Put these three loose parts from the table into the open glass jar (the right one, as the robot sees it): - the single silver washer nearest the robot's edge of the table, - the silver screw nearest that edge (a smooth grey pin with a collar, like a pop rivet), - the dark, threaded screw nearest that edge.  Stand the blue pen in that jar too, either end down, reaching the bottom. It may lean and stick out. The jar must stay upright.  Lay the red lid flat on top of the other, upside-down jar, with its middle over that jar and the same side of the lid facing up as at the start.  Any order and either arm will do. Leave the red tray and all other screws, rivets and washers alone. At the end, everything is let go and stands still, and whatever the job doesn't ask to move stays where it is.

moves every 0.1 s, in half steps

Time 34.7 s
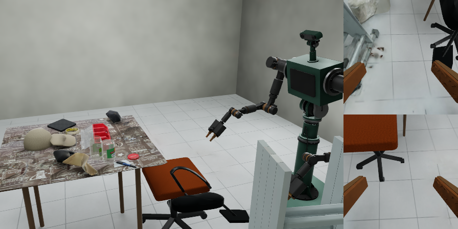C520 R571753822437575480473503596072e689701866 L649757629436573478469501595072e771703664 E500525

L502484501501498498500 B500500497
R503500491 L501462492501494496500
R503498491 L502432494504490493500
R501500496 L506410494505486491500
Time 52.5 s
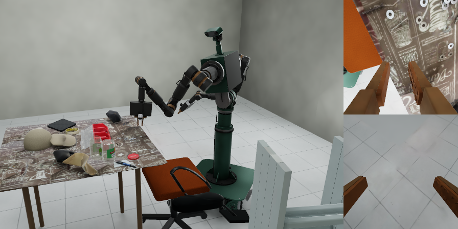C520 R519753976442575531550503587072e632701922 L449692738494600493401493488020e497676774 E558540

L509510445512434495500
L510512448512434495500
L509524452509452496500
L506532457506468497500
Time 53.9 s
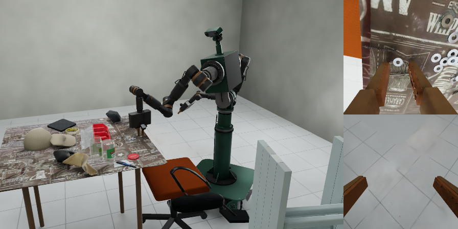C520 R519753976442575531550503587072e632701922 L451703724501600500417500444020e494676770 E558540

L503516499
L500510500
L500508500
hold
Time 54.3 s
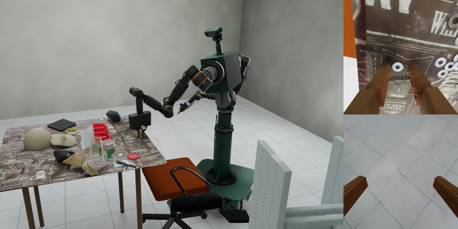C520 R519753976442575531550503587072e632701922 L451705724501600500417500444020e495676770 E558540

hold
hold
hold
L499500502500500500489
L501500503500500500489
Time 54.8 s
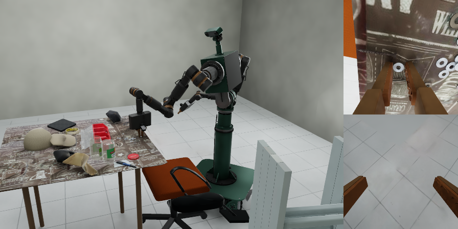C520 R519753976442575531550503587072e632701922 L451705724501600500417501444011e495677770 E558540

hold
hold
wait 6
L498480499
L498458496
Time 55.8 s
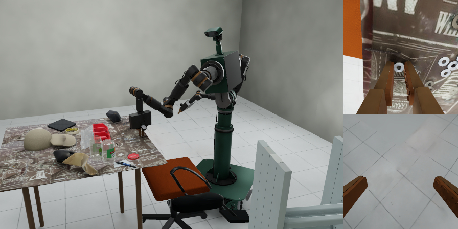C520 R519753976442575531550503587072e632701922 L452705725502600500417502444010e495676770 E558540

L487444483
L477438473
L483464481
L494490494
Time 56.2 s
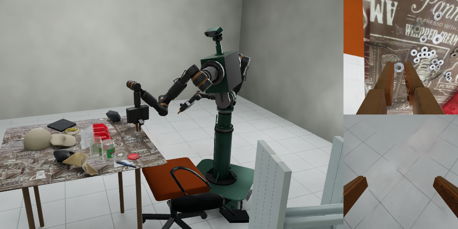C520 R519753976442575531550503587072e632701922 L448693721500600500417500444010e486671765 E558540

hold
hold
L493494489500506500500
L484488477498510499500
L468478456497520501500
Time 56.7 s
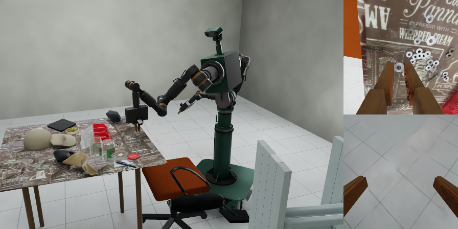C520 R519753976442575531550503587072e632701922 L446692717501600499414501450010e483670761 E558540

L456468440499528502500
L444458421497534501500
L437454410497540501500
L438452408497540501500
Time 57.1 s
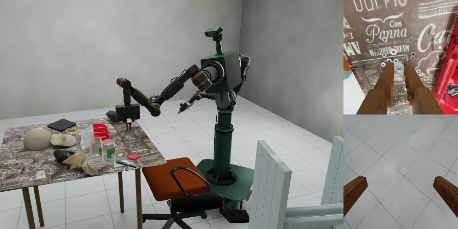C520 R519753976442575531550503587072e632701922 L434684701501600498403500477010e473664744 E558540

L436450407497540501500
L436450407499540502500
L437452410498540503500
L437454406496540502500e480440391
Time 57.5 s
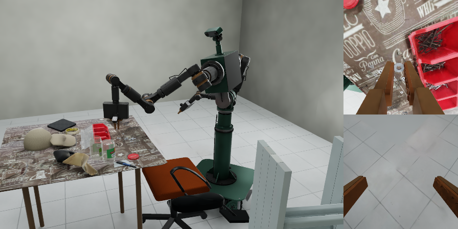C520 R519753976442575531550503587072e632701922 L419674682498600497400498509010e465651723 E558540

L434454406497542501500e487430386
L438470404496540500500
L437482401497540501500
L445496415500534500500
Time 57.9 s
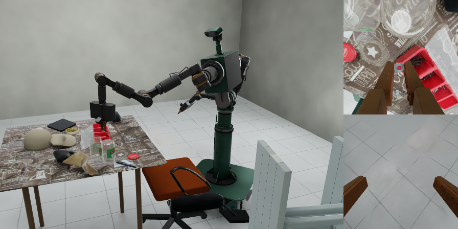C520 R519753976442575531550503587072e632701922 L405669662496600496408498540010e463635703 E558540

L458506429498526499500e511430425
L472510453498520499500e514450441
L486506464498512499500
L491502483
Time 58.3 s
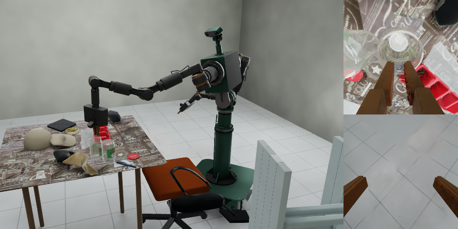C520 R519753976442575531550503587072e632701922 L399671652496600496415499552010e465624693 E558540

hold
hold
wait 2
L498514496499498502500
L494530494
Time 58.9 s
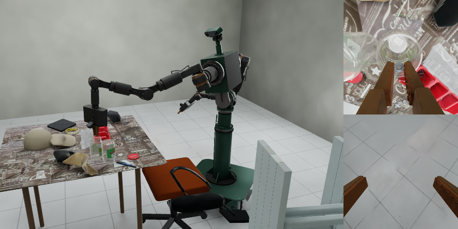C520 R519753976442575531550503587072e632701922 L398672651495600496415498552010e465625692 E558540

L496550495
L497564498e516540484
L498556499e518536481
L504542493
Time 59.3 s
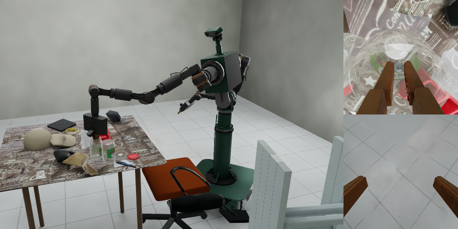C520 R519753976442575531550503587072e632701922 L397684651495600496415498552010e467630690 E558540

L502528497
L502518501e507516495
L500508500
L501504498
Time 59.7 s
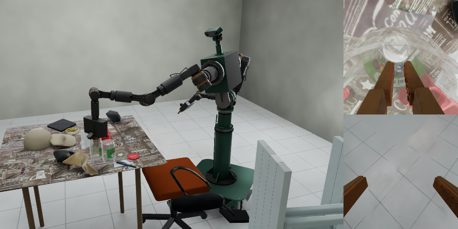C520 R519753976442575531550503587072e632701922 L397687652495600497415498552010e468631689 E558540

hold
hold
hold
L500500500499500502505
L500500500499500502505
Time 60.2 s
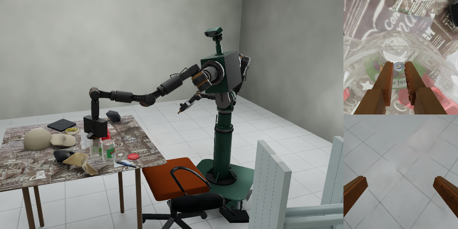C520 R519753976442575531550503587072e632701922 L397687651494600496415497552013e468632689 E558540

hold
hold
hold
hold
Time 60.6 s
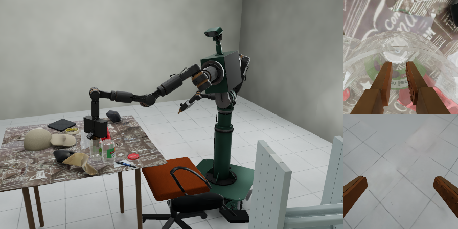C520 R519753976442575531550503587072e632701922 L397687651494600496415497552014e468632689 E558540

hold
L500482500
L500464500
L500432500
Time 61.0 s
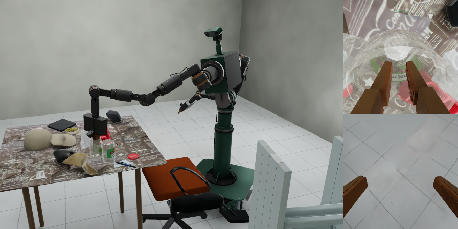C520 R519753976442575531550503587072e632701922 L397682651495600496415498552014e468630689 E558540

L503408499
L511410513502502501500e507472476
L520426530e513500478
L538466550497508501500
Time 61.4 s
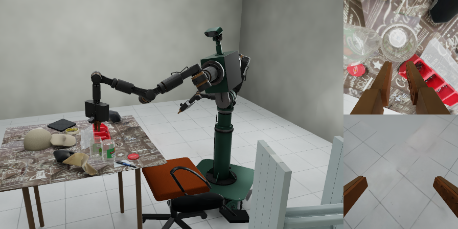C520 R519753976442575531550503587072e632701922 L400665654495600496415497552014e468625686 E558540

L551504579498512499500
L561530594499514497500
L566546601501516498500
L565550603499518497500
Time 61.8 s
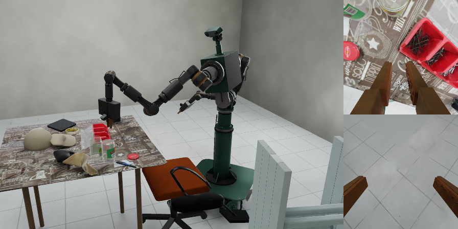C520 R519753976442575531550503587072e632701922 L414670677496600497422498562014e474649693 E558540

L565556603500516496500
L564556605502516497500
L567554604502516497500
L565552603501516498500
